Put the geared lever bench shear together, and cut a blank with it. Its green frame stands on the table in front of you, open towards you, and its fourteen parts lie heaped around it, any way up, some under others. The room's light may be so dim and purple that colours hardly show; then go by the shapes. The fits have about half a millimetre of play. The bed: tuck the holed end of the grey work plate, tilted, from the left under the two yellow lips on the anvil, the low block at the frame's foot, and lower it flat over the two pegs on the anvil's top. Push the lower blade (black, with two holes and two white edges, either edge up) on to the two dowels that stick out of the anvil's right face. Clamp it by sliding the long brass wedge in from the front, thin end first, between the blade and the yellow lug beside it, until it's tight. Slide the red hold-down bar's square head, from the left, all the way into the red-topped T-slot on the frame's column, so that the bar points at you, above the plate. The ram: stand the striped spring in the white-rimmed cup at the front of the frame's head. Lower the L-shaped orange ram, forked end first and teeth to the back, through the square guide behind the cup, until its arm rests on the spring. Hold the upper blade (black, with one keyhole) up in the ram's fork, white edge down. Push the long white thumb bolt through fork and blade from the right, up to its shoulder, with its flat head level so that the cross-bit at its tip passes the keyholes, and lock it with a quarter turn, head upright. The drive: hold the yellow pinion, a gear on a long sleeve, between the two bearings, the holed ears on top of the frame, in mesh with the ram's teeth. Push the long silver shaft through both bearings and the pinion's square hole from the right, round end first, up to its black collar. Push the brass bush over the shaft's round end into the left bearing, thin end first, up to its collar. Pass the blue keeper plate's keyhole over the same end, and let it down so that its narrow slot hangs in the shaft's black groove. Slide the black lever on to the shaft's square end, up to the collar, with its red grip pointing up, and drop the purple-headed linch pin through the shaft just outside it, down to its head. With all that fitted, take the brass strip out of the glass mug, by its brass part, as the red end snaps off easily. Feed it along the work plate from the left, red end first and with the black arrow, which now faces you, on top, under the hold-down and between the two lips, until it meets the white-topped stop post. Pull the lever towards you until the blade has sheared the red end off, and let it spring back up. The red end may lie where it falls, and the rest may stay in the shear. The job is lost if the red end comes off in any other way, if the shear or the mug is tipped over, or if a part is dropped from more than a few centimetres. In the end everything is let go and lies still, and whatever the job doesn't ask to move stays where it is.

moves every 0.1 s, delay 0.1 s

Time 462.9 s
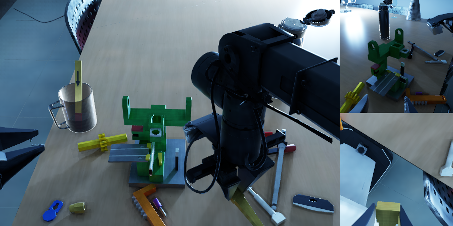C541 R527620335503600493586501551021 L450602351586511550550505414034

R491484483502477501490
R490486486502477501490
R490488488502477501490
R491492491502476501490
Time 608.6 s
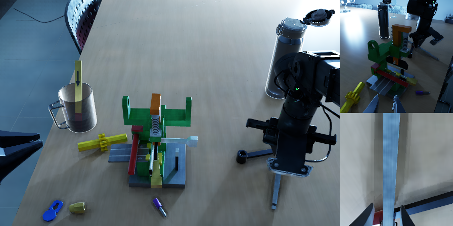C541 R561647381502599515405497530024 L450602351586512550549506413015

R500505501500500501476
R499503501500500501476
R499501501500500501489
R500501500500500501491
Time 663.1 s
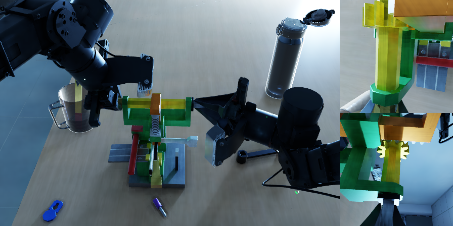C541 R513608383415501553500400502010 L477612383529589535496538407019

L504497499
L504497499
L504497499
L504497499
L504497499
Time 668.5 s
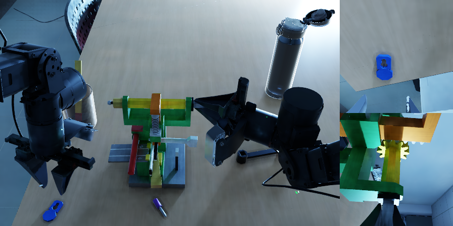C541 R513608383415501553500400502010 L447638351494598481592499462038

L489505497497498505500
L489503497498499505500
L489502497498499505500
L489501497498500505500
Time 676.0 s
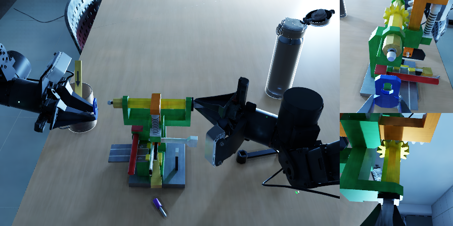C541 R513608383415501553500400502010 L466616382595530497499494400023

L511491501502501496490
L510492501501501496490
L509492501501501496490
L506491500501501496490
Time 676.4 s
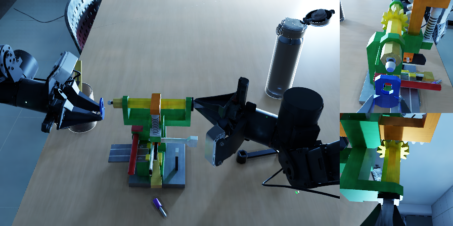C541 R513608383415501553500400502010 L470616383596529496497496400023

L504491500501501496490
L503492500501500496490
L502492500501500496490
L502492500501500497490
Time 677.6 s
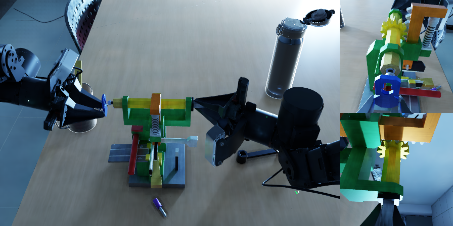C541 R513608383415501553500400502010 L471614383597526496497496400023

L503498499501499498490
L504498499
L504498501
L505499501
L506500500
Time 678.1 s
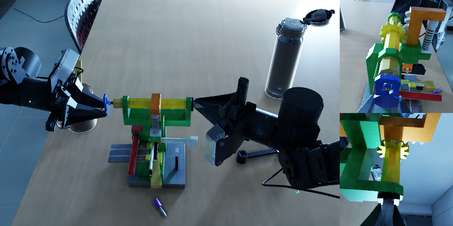C541 R513608383415501553500400502010 L472614383597524497497498400023

L505500500
L502500500
hold
hold
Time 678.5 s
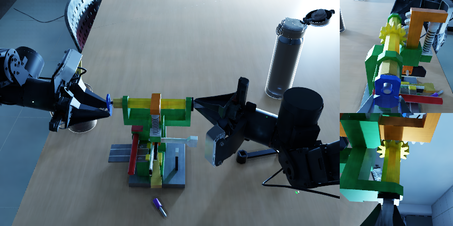C541 R513608383415501553500400502010 L473614382597524497497498400023

L502500500
L503500500
L505500500
L505500500
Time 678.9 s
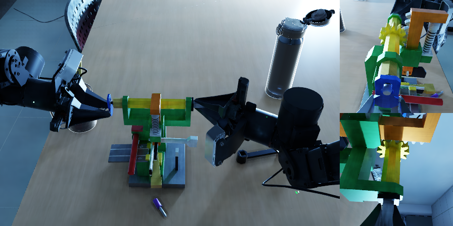C541 R513608383415501553500400502010 L474614382597524497497498400023

L503500500
hold
hold
hold
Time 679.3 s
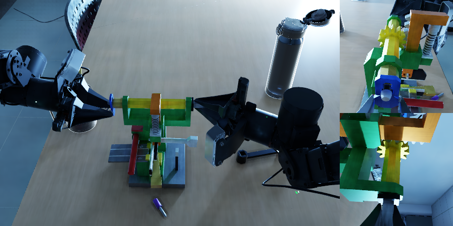C541 R513608383415501553500400502010 L475614382597524497497498400023

hold
L500502501
L499504501
L499505501
L499506502
L499506501
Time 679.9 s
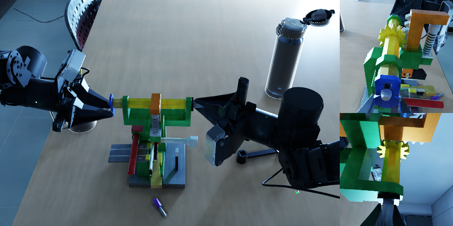C541 R513608383415501553500400502010 L475614382597524497497498400023

L499507500
L499507501
L499506502
L499506502
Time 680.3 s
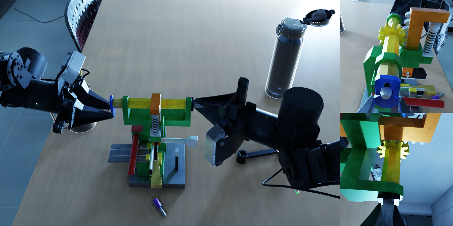C541 R513608383415501553500400501010 L475615382597523497497498400023

L499505501
L499505501
L499505501
L499505502
L499505501
L499504501
L499502501
hold
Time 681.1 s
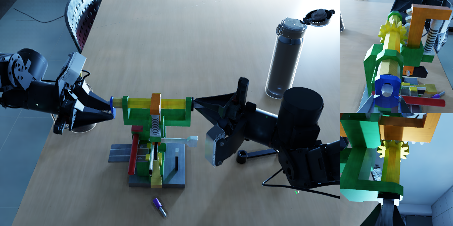C541 R513608383415501553500400501010 L475615382597524497497498400023

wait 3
R500499500 L500500500
R500499500501500500491 L500499500
L500499500500500500514
L500499500500500500509
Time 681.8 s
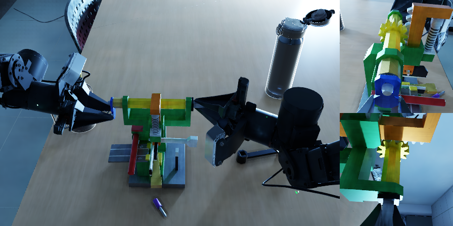C541 R513608383415501553500400501010 L475616382597524497497497400024

L500499500500500499507
hold
hold
hold
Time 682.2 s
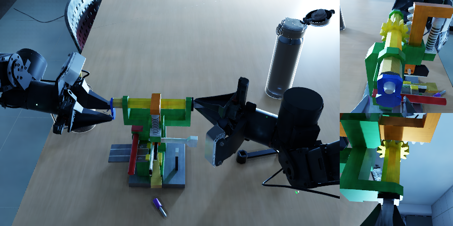C541 R513608383415501553500400501010 L474616383597524497498498400032

R500499500501500500514 L493497499
R500499500501500500509 L485495499
R508500496500500500506 L477492496499499500500
R515501491 L474491492498499502500
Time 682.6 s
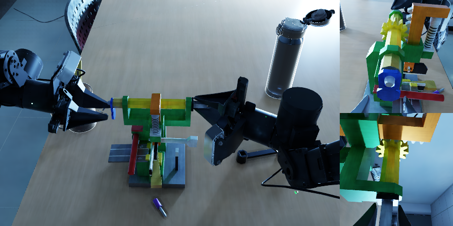C541 R513608383415501553500400501019 L469615383597524498498497400032

R523500488499500499500 L484488479495496506500
R529497491 L494486468493493510500
R525498494 L500487473495493509500
R524498499496502499500 L501488475495492510500
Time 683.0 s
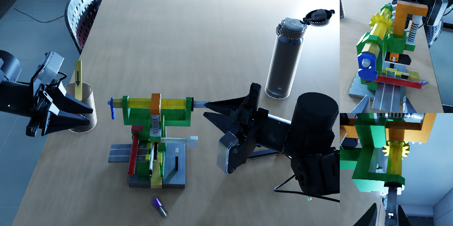C541 R519609379415502552500400503019 L465611374595531501504492400032

R525497503493502497500 L500494470491489512500
R521497503494502497500 L501494477494491510500
R526501505491503496500 L503494478494491510500
R531503505488503495500 L503498472491489513500
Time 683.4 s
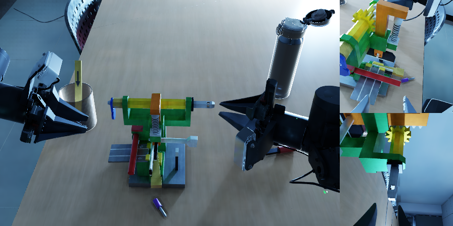C541 R525609379415508553497401511019 L465608364590543508516485402032

R526501504491503496500 L503497479494492510500
R527506504488503495511 L503496479494491509500
R531510505484503494511 L503501473491488512500
R538514506480504492507 L506498465490486515500
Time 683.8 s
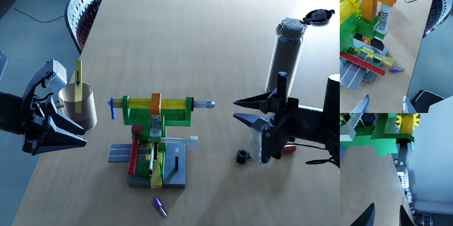C541 R535611382418523553491404527028 L467607352581557513530478407032

R537518504479504492500 L506497466490486515500
R533524502478504492500 L504500466489485515500
R531527502478505492500 L503500465488485515500
R530526502478504492500 L501499470490487513500
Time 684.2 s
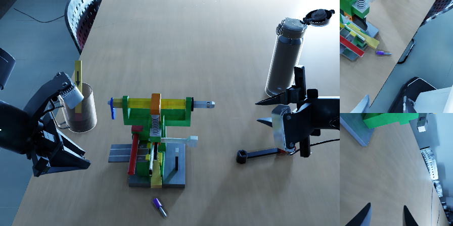C541 R547617384424544548483416551029 L470605339567572517548476416032

R530526502479504492500 L499500475492488511500
R529527500478504492500 L497500488496492507500
R528527500478505492500 L497499497498496504500
R528526500478505493500 L497500502500498502500
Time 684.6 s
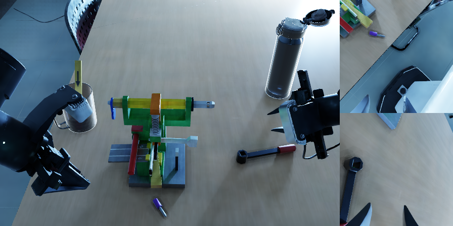C541 R555627387431562537478433571029 L470605332559579517557474422032

R527524499479504493500 L499500502
R520516497485503496500 L499501502
R518512495487503496500 L499501502
R518510498489503497500
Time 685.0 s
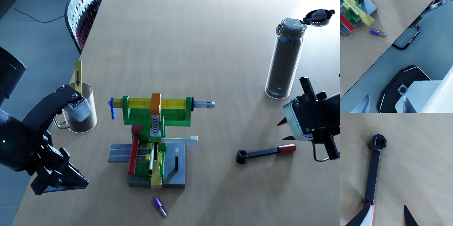C541 R562634388437573526476450583029 L470605332558580517558475423032

R519511498489503497500
R517510496489503497500
R513505495492503498500
R511503495494502499500
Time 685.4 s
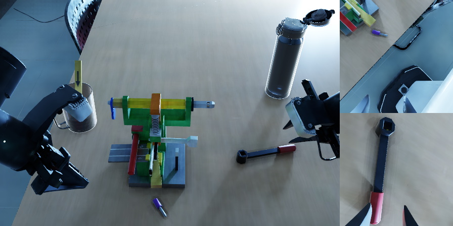C541 R566638389441578519475460588029 L470605332557580518558475423032

R512503497494502499500
R513504497493502499500
R513504496493503499500
R513504495493503499500
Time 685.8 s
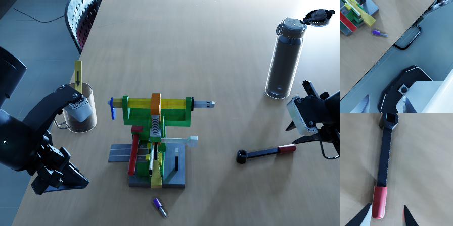C541 R567639389442580516475465590029 L470605332557580518558475423032

R510502495495502500500
R507501495496502500500
R506499495497502500500
R506499496
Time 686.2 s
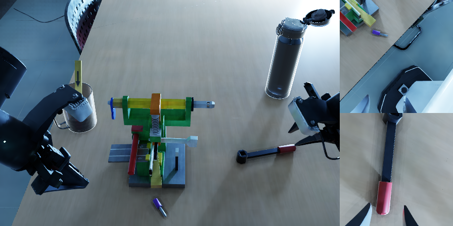C541 R569640389444582513475468591029 L470605332557580518558475423032

R507499496
R507499496
R505499497
R502499498
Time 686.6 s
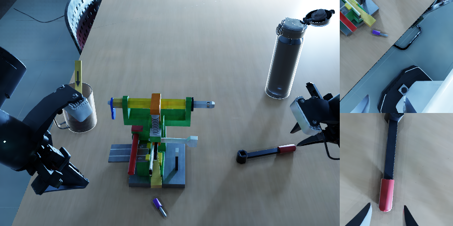C541 R570640389444582513476469592029 L470605332557580518558475423032

hold
hold
hold
R494507500503500501500
R490513500504500501500
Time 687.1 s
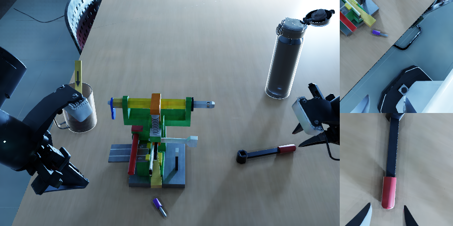C541 R570641387443582512477471593029 L470605332557580518558475423032

R490509504506500501500
R490504507506500501500
R492503506505500501500
R493505505504500501500
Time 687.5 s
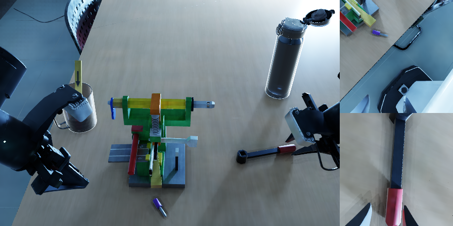C541 R567646387443581515478467592029 L470605332557580518558475423032

R493504504503500501500
R495499504
R495498504
R494500504
